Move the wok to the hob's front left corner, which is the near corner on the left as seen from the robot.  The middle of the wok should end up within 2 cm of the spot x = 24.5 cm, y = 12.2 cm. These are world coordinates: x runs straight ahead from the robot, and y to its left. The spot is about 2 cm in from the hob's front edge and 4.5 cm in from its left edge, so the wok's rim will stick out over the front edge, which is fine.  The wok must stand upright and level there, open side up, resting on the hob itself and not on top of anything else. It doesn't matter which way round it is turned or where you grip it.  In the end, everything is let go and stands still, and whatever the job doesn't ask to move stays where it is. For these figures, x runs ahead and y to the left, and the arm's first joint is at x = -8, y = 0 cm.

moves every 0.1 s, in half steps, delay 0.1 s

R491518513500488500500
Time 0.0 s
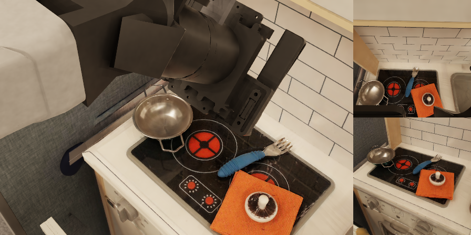C551 R516590332550568553573500432074

R483536523498476501500
R473562530495464503500
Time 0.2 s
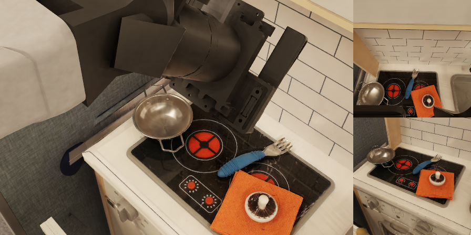C551 R517588333551565556574499433074

R458594530487454507500
R451608534486446510500
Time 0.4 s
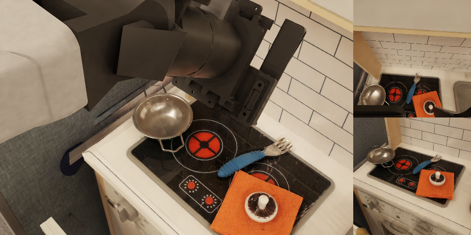C551 R516590335548564560578499438074

R451614536484444510500
R451618534484442510500
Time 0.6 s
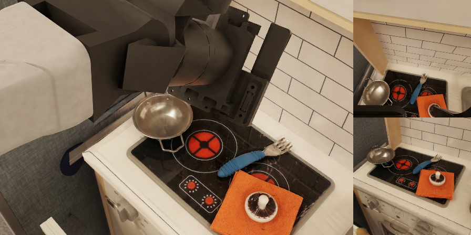C551 R514596339539565565587498450074

R450618530484442510500
R449616526486442510500
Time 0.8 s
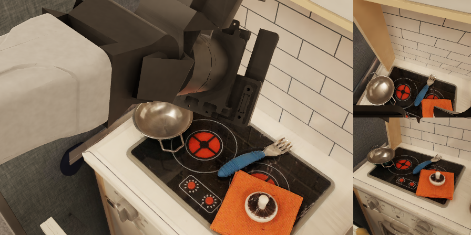C551 R512601342532566568591498459074

R451612525486442508500
R450612522486440508500
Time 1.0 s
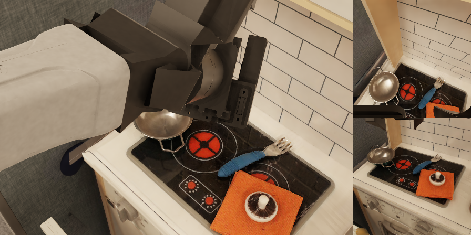C551 R510608345521568570596497474074

R451612519486440508500
R458588507490456509500
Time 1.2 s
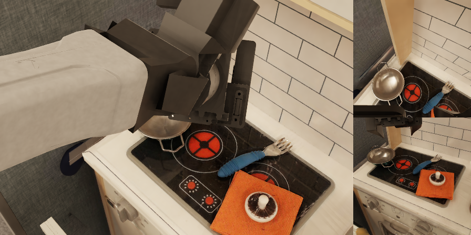C551 R508614348512570571599497487074

R460584504492460508500
R464578503492462508500
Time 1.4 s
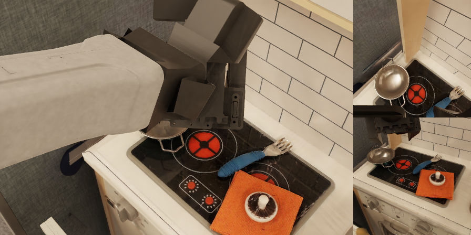C551 R507617349506570571600497494074

R464582503490462509500
R466572497490470509500
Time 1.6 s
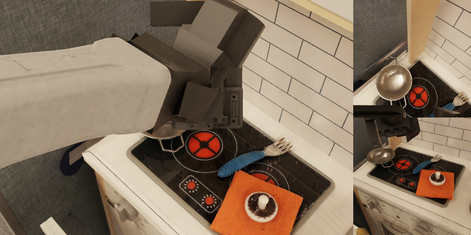C551 R506620350501570571600497502074

R468560496491474506500
R472554495493476506500
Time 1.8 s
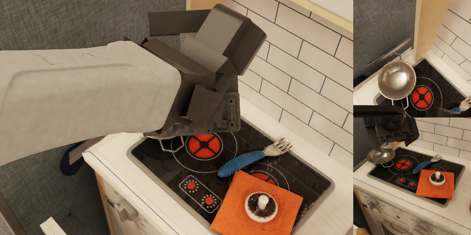C551 R505624351496571570600497509074

R472556495492476508500
R474556495492478508500
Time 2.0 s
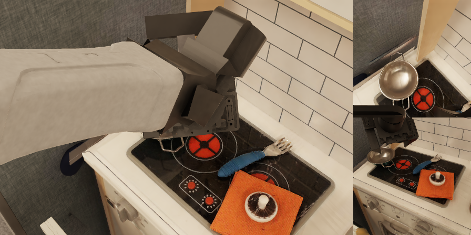C551 R504625351493571570599497512074

R474550496494480508500
R476546496493482506500
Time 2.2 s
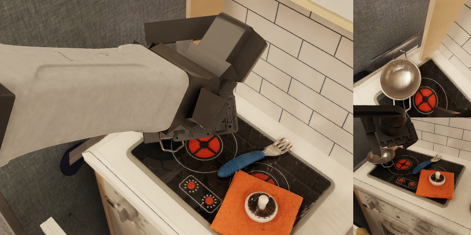C551 R504627351490572569599498516074

R477544498493482506500
R479540497494484508500
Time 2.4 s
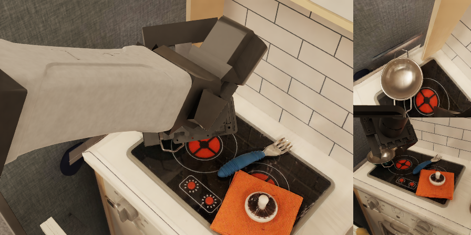C551 R503629351488572568598498519074

R480534495496488507500
R484526496496490507500
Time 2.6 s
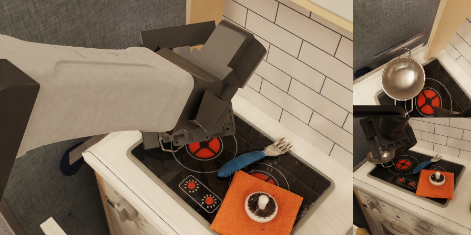C551 R503631352485573567597499522074

R484522496495492505500
R486522495495494505500
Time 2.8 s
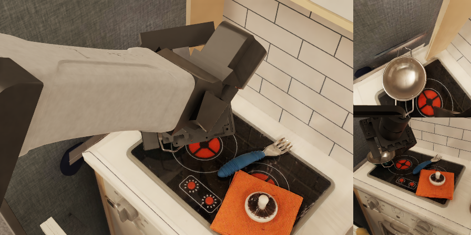C551 R502631352485573567597499523074

R486522495496496507500
R488520495497496505500
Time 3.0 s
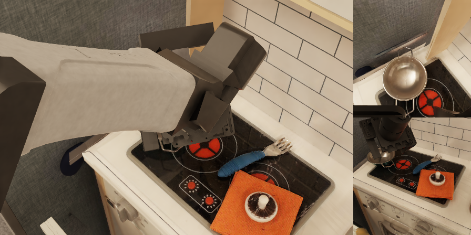C551 R502631352484573567597499524074

R491514496
R493510496
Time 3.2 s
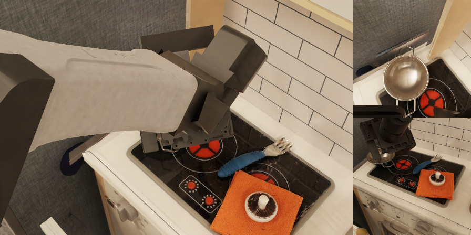C551 R502632352483573566597500525074

R493508496
R494508493
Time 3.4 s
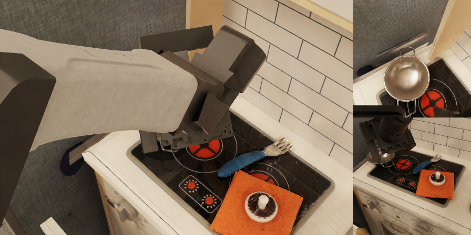C551 R501632352482573566597500526074

R497508495
R496508493
R496508493
R497506495
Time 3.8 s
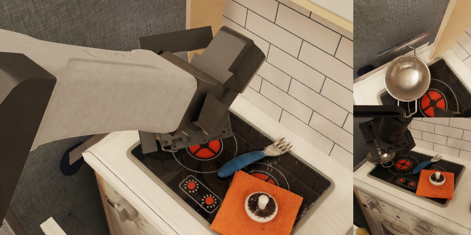C551 R501633351482573566597501526074

hold
hold
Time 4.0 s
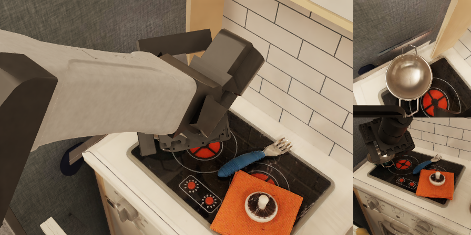C551 R501633351482573566597501526074

hold
R497508503
R493516504
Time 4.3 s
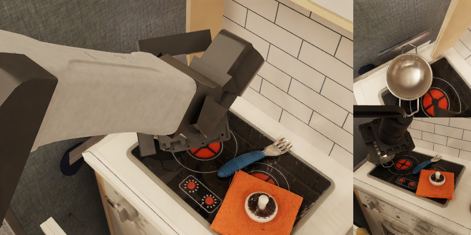C551 R501634351482573566597501526074

R490516503
R492520502
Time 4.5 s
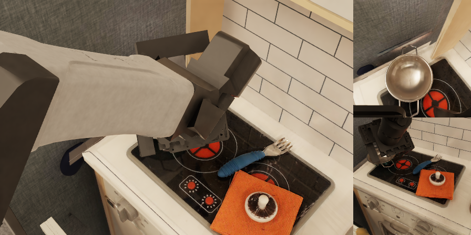C551 R500635352482573566596500527074

R497518503
R497520505
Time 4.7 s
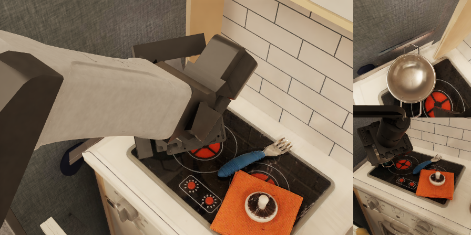C551 R499636352481572566596500527074

R497518503497504503500
R499518502497504503500
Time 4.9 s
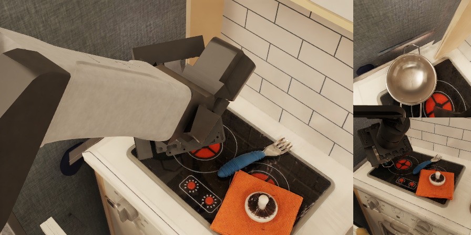C551 R499637352481572566596500528074

R501518504497506503500
R501514504497506503500
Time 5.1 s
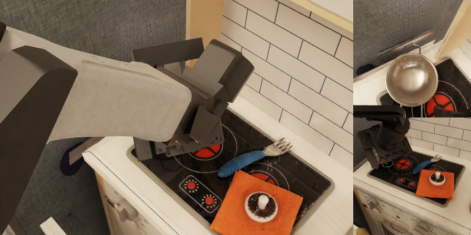C551 R499639353481572566596500528074

R501510502496504501500
R502504499
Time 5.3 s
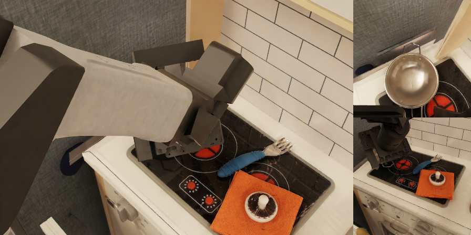C551 R499640353480573566596501528074

R504502499
R504502499
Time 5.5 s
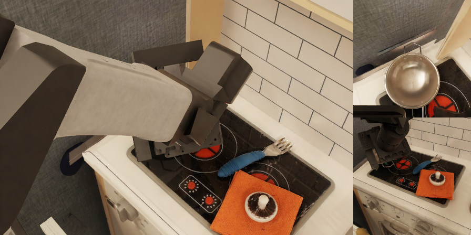C551 R498640353480573566596501528074

R504502499
R504502499
R504502499
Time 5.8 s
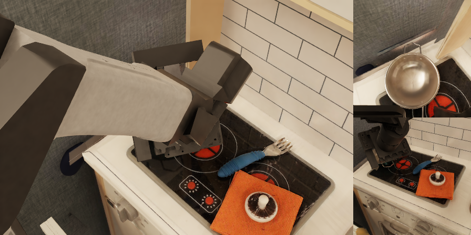C551 R498640353480573566596501527074

hold
hold
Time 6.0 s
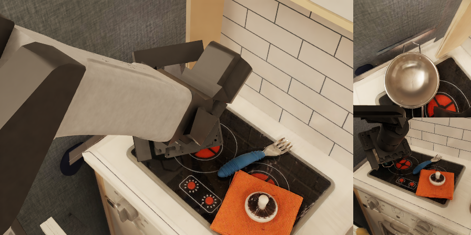C551 R499640353481573565596501526074

hold
hold
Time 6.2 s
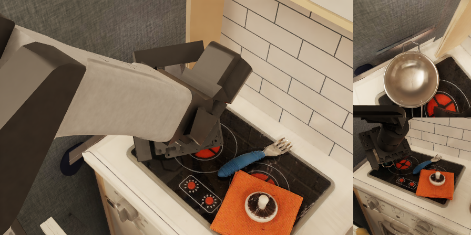C551 R499640353481573565597501526074

hold
R501498502500500500460
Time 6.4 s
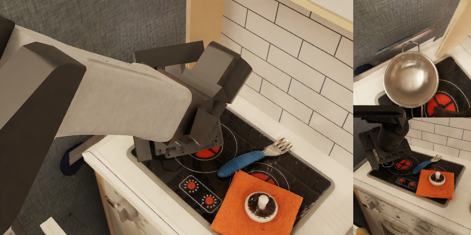C551 R499640353482573565597501526074

R501500502500500500460
R501500502500500500460
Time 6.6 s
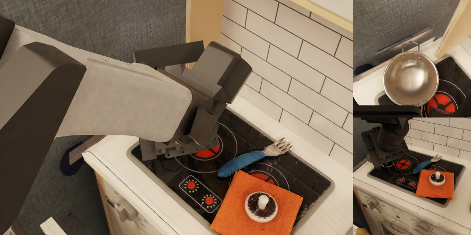C551 R499640353482574565597501526049

R501498502500500500462
R501498502502500499467
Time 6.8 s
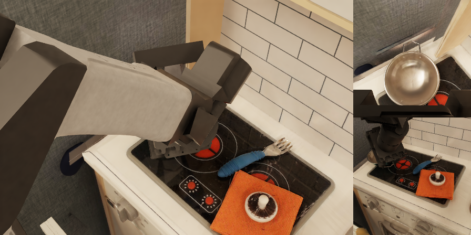C551 R499640353481574565597501526034

R502498501502500499467
R500498500500500500467
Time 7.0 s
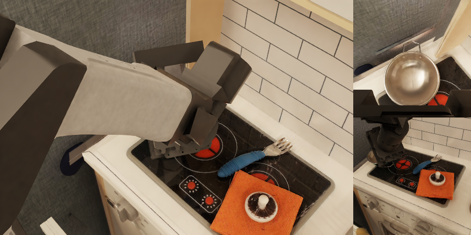C551 R499640353482573565597501526034

R499486498
R499474498
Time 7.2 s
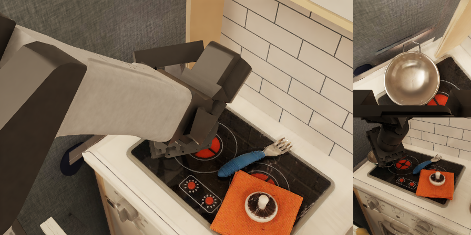C551 R499640353482573565597501526034

R499456490
R500440485
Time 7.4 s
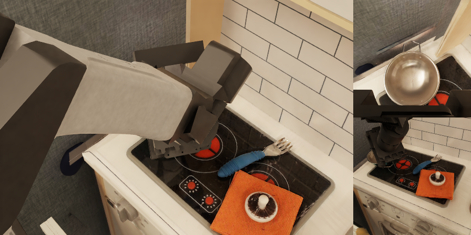C551 R498640352481574564597503526033

R507440494507500496490
R513446511512500491490
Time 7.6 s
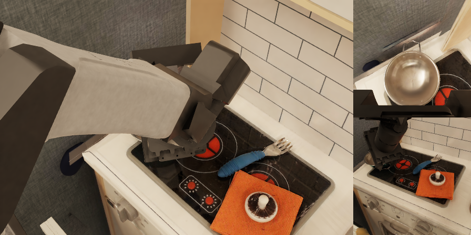C551 R496639349478576561596507526033

R517452516514500490490
R516456514513500493490
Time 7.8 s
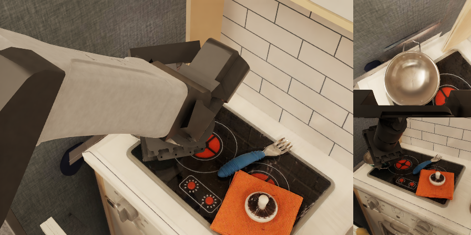C551 R496638349478576561596507526033

R516456514513498493490
R516456514512498491490
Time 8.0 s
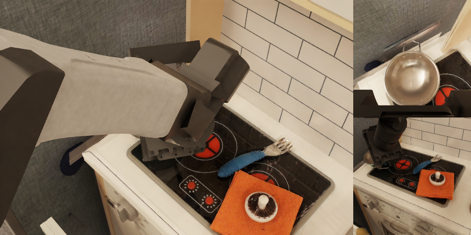C551 R496638349479576561596506526033

R516462514513500493490
R511474511509498496490
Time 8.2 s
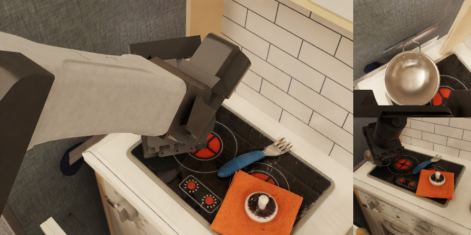C551 R497635350480575563597504525033

R505490505
hold
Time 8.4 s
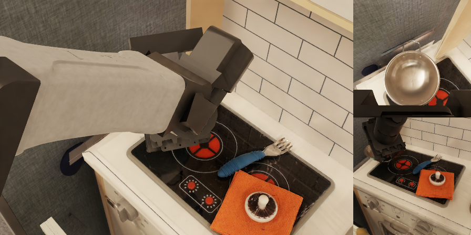C551 R498633351482574565597502525033

R496502501
R496502501
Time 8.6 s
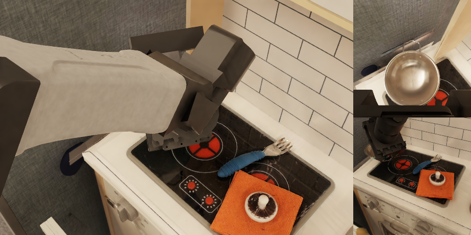C551 R498632351481573565597501526033

hold
hold
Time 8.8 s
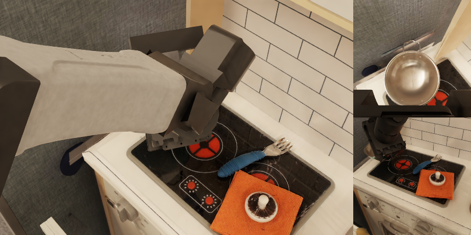C551 R498632351481573566596501526033

hold
hold
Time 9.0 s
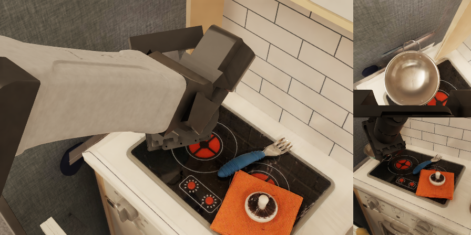C551 R498632351481573566596502527033

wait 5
R500500469500492500490
R501498442500482500490
R503496448501482498490
